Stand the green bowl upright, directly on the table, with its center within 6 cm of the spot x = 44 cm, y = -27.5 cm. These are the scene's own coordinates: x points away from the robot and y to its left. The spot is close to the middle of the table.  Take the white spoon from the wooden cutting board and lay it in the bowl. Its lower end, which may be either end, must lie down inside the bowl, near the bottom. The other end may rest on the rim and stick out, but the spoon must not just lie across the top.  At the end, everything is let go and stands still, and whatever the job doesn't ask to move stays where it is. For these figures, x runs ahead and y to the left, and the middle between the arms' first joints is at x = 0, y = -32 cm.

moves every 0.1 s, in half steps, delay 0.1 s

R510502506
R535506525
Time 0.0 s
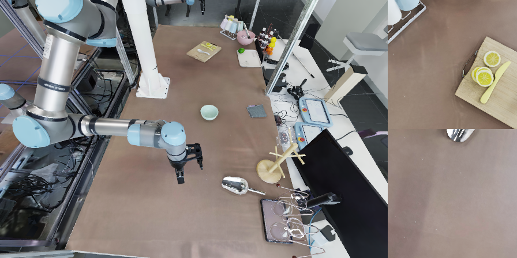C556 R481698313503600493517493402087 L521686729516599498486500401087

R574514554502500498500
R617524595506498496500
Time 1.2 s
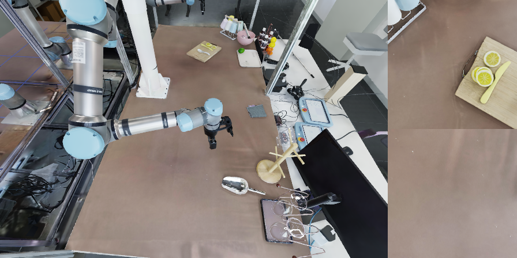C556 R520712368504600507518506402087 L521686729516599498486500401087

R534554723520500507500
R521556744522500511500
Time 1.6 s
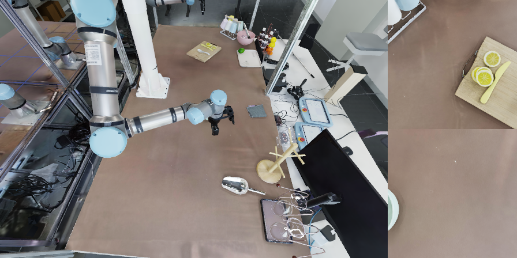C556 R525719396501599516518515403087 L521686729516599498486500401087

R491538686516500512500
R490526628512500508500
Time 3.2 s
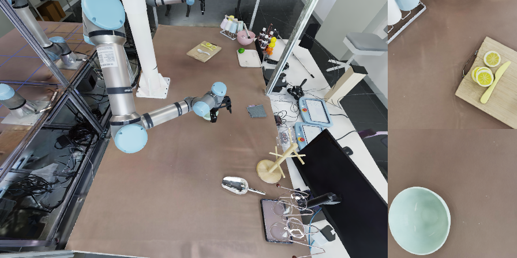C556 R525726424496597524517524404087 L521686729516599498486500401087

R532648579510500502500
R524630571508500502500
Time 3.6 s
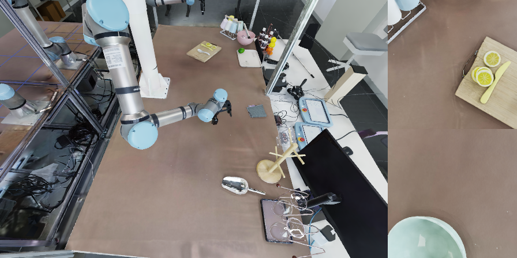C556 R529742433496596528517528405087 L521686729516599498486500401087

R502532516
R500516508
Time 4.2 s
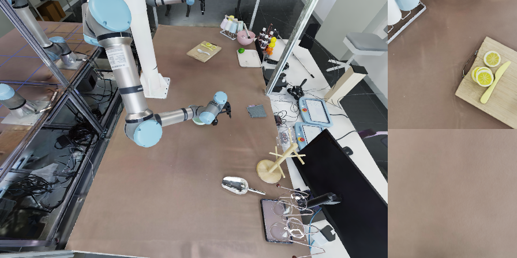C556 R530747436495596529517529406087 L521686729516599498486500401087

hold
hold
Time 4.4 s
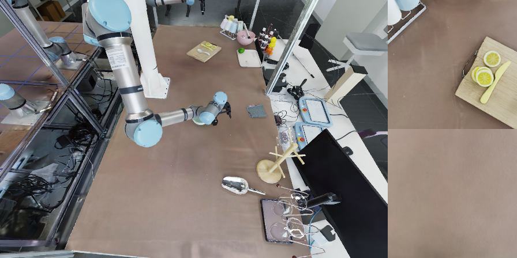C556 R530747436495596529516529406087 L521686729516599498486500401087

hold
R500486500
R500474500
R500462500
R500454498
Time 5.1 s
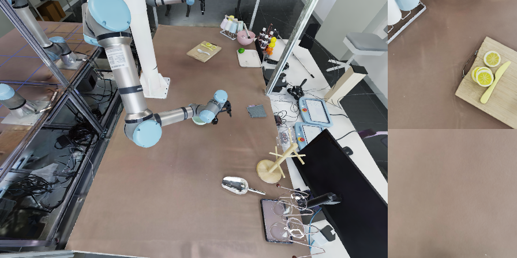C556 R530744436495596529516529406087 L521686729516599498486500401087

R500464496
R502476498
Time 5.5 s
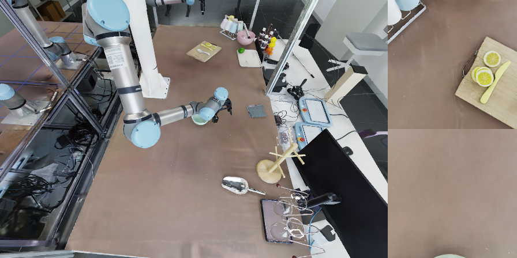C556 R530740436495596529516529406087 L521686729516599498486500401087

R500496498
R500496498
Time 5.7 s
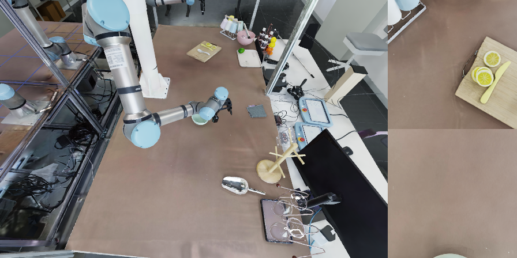C556 R530739436495596529516529406087 L521686729516599498486500401087

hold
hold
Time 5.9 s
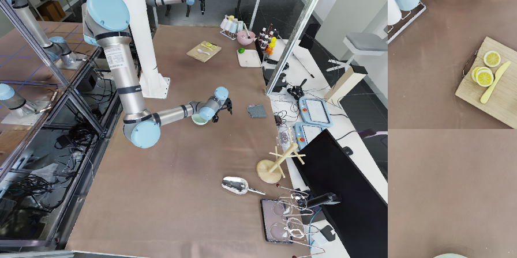C556 R530739436495596529516529406087 L521686729516599498486500401087

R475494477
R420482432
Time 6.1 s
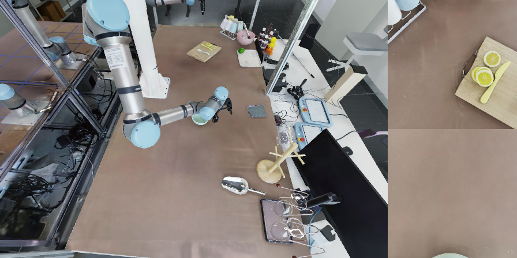C556 R530739436495596529516529406087 L521686729516599498486500401087

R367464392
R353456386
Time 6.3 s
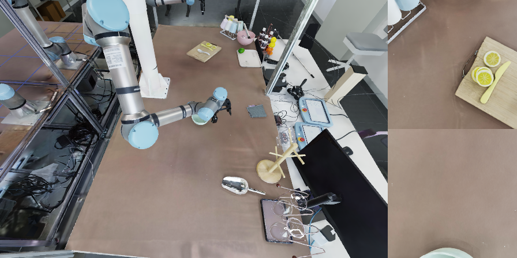C556 R526738433495596529516529406087 L521686729516599498486500401087

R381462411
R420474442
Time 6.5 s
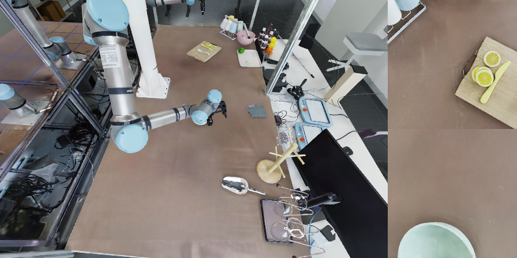C556 R518736425495596529516529406087 L521686729516599498486500401087

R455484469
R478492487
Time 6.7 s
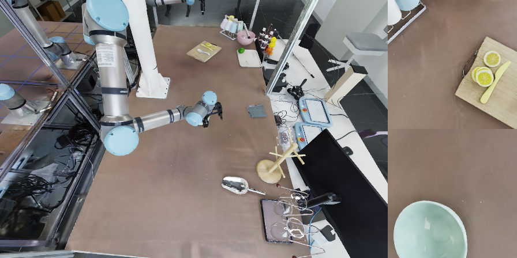C556 R512734421495596529516529406087 L521686729516599498486500401087

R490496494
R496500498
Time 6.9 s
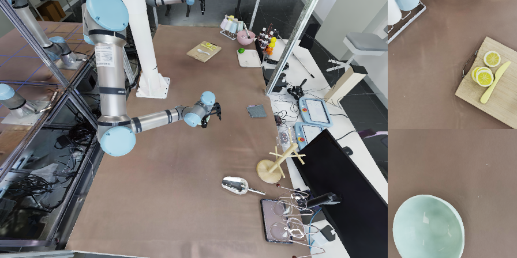C556 R510733420495596529516529406087 L521686729516599498486500401087

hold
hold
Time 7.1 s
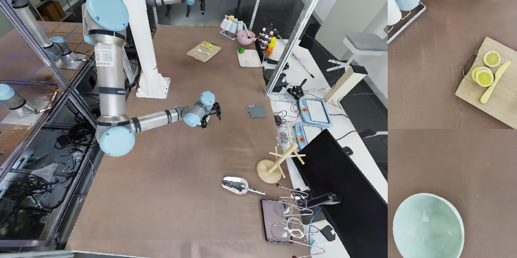C556 R510733420495596529516529406087 L521686729516599498486500401087

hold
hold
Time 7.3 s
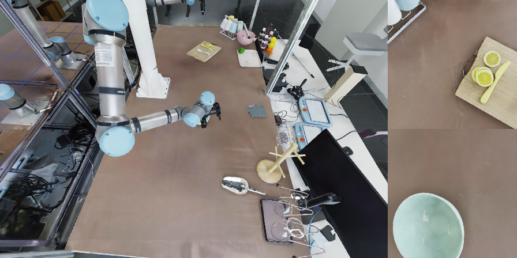C556 R510733420495596529517529406087 L521686729516599498486500401087

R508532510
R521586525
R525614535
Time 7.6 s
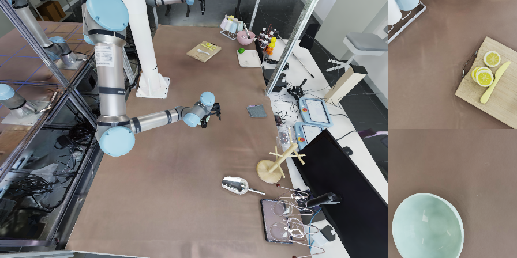C556 R510734420495596529516529406087 L521686729516599498486500401087

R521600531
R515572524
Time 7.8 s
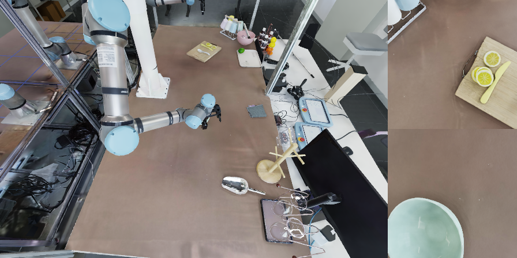C556 R512740422495596529516529406087 L521686729516599498486500401087

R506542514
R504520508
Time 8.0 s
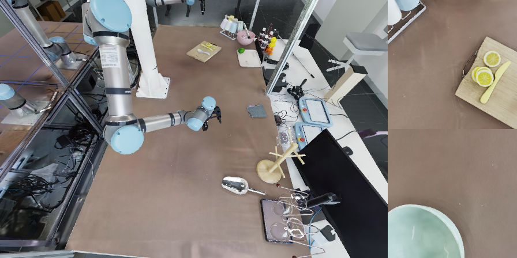C556 R513745423495596529516529406087 L521686729516599498486500401087

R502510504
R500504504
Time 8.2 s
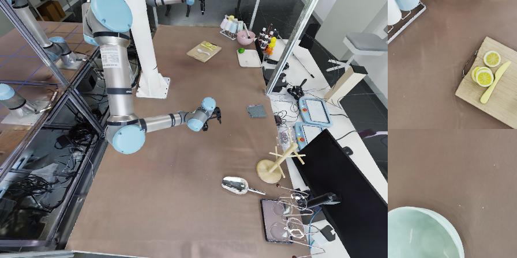C556 R513747424495596529516529406087 L521686729516599498486500401087

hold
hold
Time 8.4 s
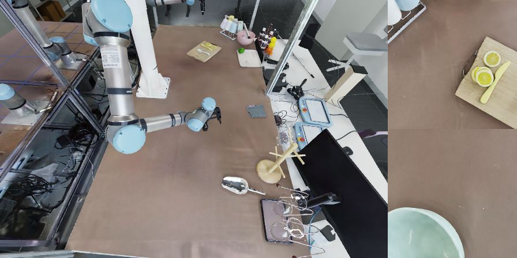C556 R513747424495596529516529406087 L521686729516599498486500401087

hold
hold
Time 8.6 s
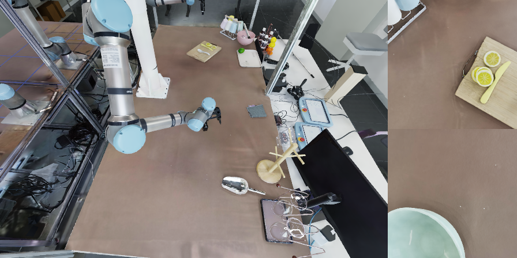C556 R513748424495596529516529406087 L521686729516599498486500401087

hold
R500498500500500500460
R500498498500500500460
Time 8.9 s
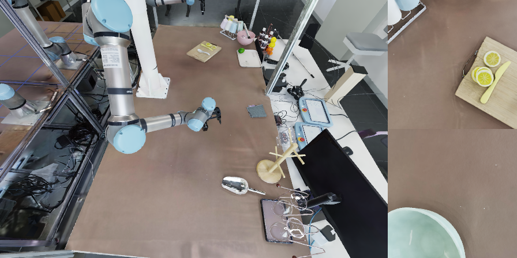C556 R513748424495596529516529406087 L521686729516599498486500401087

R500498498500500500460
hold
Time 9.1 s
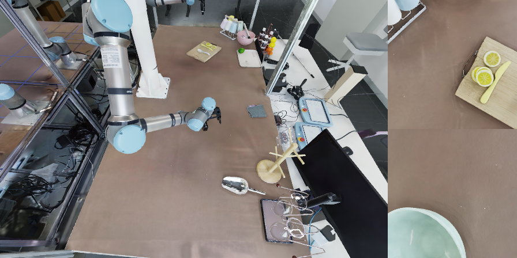C556 R513747424495596529516529406081 L521686729516599498486500401087

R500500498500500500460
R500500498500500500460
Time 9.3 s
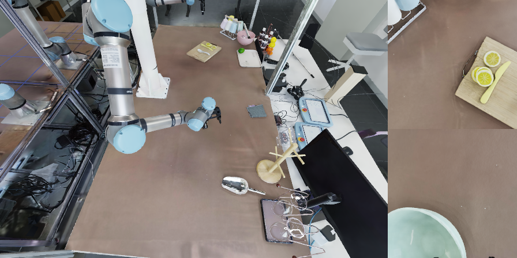C556 R513747424495596529517529406053 L521686729516599498486500401087

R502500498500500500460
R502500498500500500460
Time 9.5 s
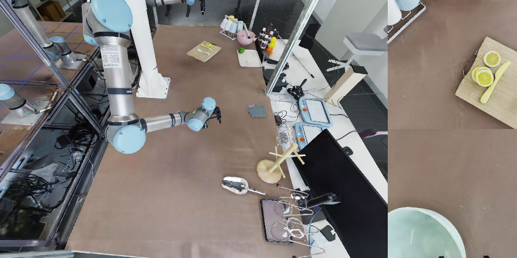C556 R513747424495596529517529406042 L521686729516599498486500401087

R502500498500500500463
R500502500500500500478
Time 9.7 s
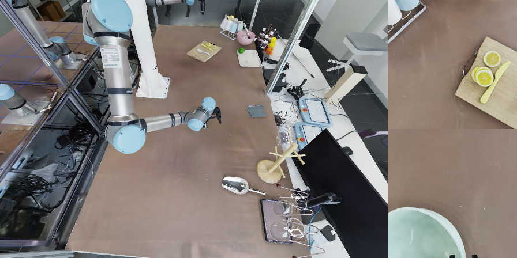C556 R513747424495596529517529406009 L521686729516599498486500401087

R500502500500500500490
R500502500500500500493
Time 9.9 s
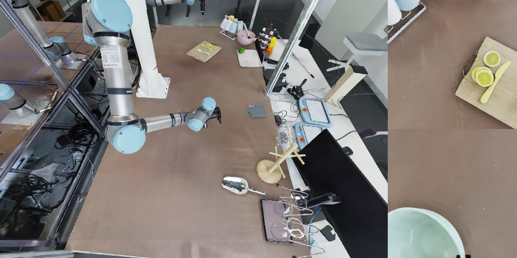C556 R513747424495596529517529406005 L521686729516599498486500401087

hold
hold
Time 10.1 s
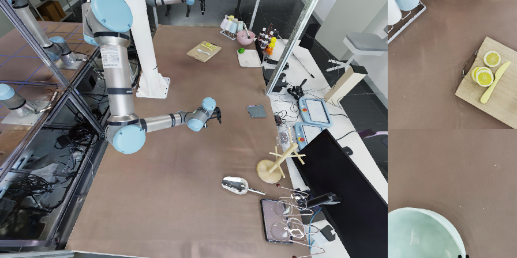C556 R513747424495596529517529406003 L521686729516599498486500401087

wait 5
R500488502
R500476502
R500464502
R500454502
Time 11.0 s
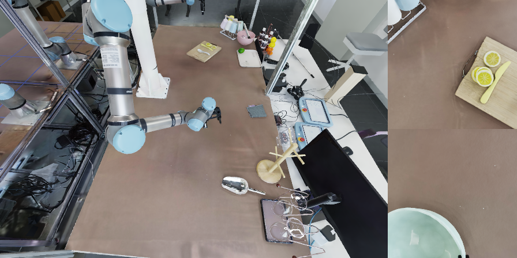C556 R513746424495596529516529406003 L521686729516599498486500401087

R498452500
R498450500
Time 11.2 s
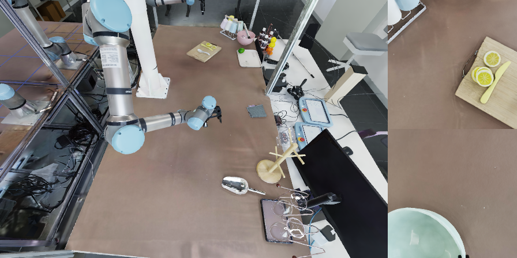C556 R513743424495596529516529406003 L521686729516599498486500401087

R498450500
R500448502
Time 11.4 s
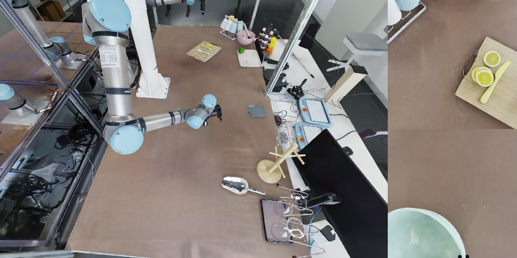C556 R513741424495596529516529406003 L521686729516599498486500401087

R500456502
R500468502
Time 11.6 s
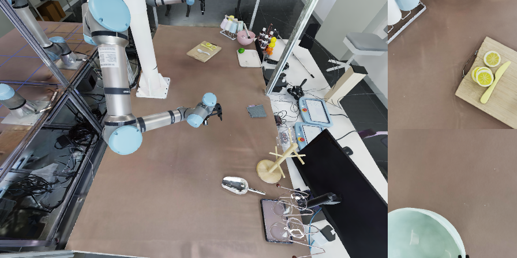C556 R513737424495596529516529406003 L521686729516599498486500401087

R500480502
R498488500
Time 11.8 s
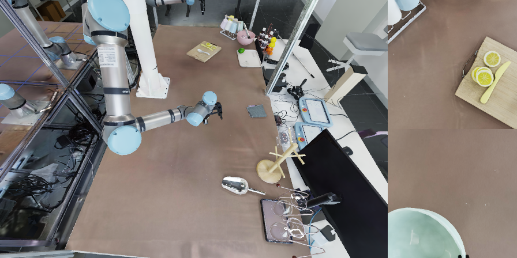C556 R513736424495596529516529406003 L521686729516599498486500401087

R498494500
hold
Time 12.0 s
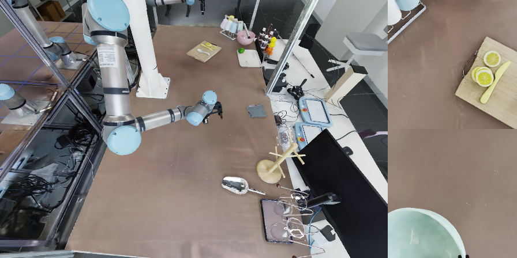C556 R513735424495596529516529406003 L521686729516599498486500401087

hold
hold
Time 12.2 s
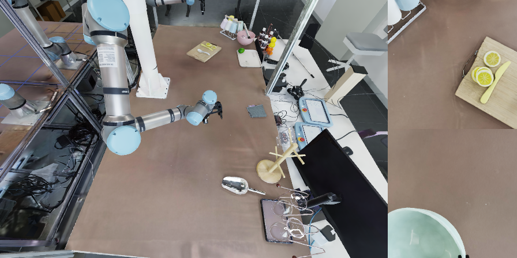C556 R513735424495596529517529406003 L521686729516599498486500401087

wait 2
R509504520
R528514571
R550522649
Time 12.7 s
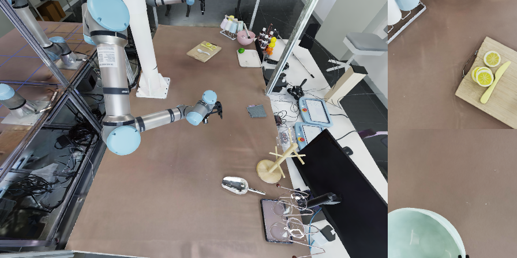C556 R513735425495596529517529406003 L521686729516599498486500401087

R569530740498500500497
R558524714
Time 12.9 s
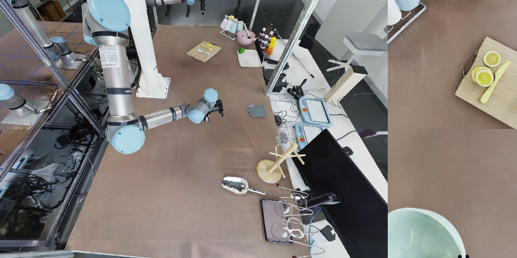C556 R516736431495596529517529406003 L521686729516599498486500401087

R556520781
R536512715
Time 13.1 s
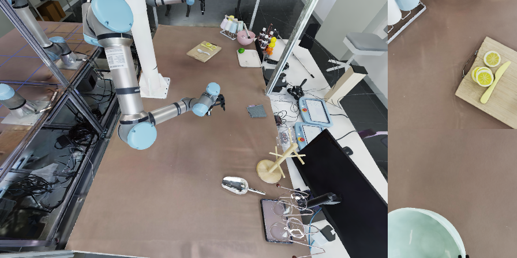C556 R520738446495596528517529406003 L521686729516599498486500401087

R528502777
R516498716
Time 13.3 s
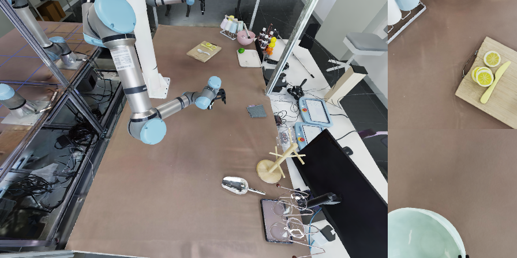C556 R523738461495596528517528406003 L521686729516599498486500401087

R506486772
R500486710
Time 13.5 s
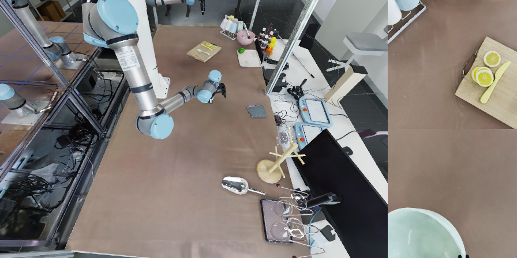C556 R524738479495596528517528406003 L521686729516599498486500401087

R489474746
R479466749
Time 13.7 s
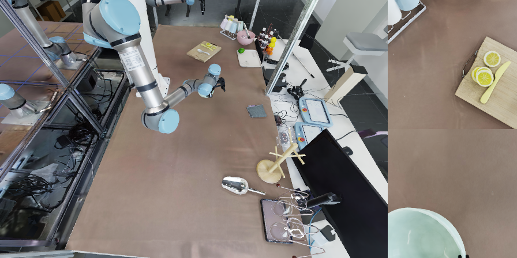C556 R524738489495596528517528406003 L521686729516599498486500401087

R476466719502500500497
R478474663
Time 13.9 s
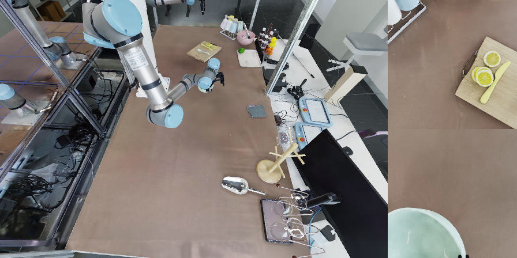C556 R524736503495596528517528406003 L521686729516599498486500401087

R485482602
R490490556
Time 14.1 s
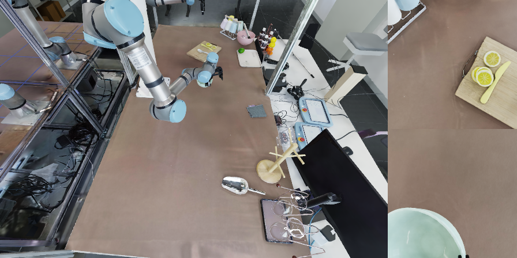C556 R522734515495596528517529406003 L521686729516599498486500401087

R495496528
R496498514
